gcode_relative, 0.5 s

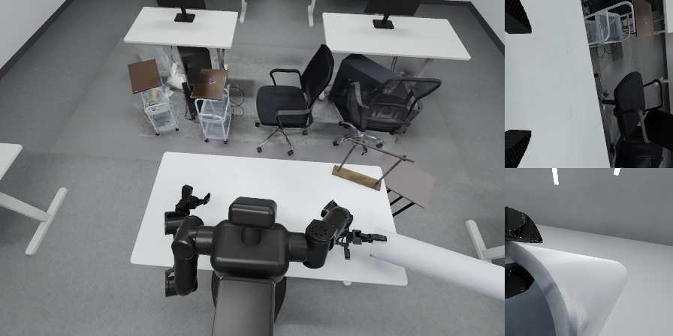R 159 -699 232, -13 -90 41, -15 -39 -91, 22. L 381 324 204, 80 -23 -56, -28 -96 -1, 105. Camera -184 -8 1488, 50 3 -86, 7 -100 1

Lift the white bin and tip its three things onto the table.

T1 G91 G1 X2.0 Y5.3 Z0.4 A-2.9 B1.2 C-0.2 S0.0
